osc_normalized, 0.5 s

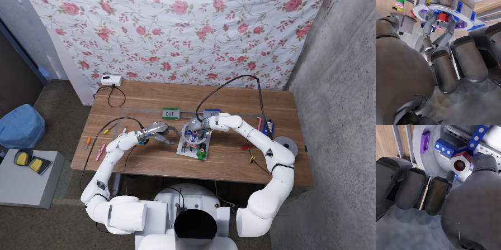R 550 -10 90, 22 -13 -97, -53 -85 0, 39, tips -61 -140 230, -58 -188 232, -21 -142 134, -1 -145 130, 17 -145 120. L 468 102 157, -15 -66 -74, 90 -40 17, 46, tips -81 140 217, -80 197 217, -35 150 115, -15 151 116, 7 157 113. Camera -93 26 1264, 51 0 -86, 5 -100 2

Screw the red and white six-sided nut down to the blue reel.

[0.002, -0.004, -0.001, -0.003, -0.002, 0.152, 1.00, 0.021, -0.037, -0.008, 0.013, 0.038, -0.008, 0.000, 0.000, 0.000, 0.000, 0.000, 0.000, 0.000, 0.000, 0.000, 0.000, 0.000, 0.000, 0.000, 0.000, 0.000, -0.01, 0.000, 0.000, 0.000, 0.000, 0.000, 0.000, 0.000, 0.000, 0.000, 0.000, 0.000, 0.000, 0.000, 0.000, 0.000]
